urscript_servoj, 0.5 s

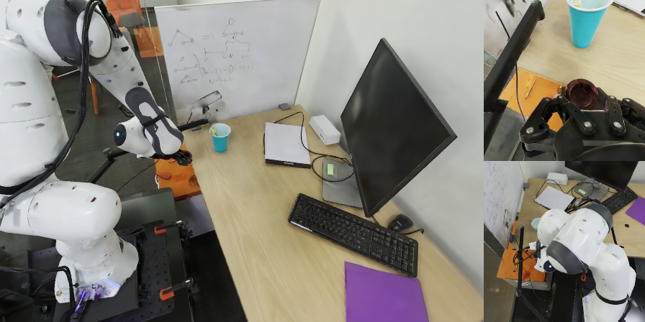R joints 67 21 -9 -142 -140 157 -9, 279 394 56, 54 33 -77, 44 -89 -7, 64. Camera 265 -341 821, 24 62 -74, 95 -31 4
servoj([1.1655, 0.3662, -0.1509, -2.4820, -2.4374, 2.7451, -0.1533])
rq_move(69)

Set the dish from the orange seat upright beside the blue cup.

servoj([1.0768, 0.3211, -0.2392, -2.4556, -2.4803, 2.8276, -0.2465])
rq_move(183)
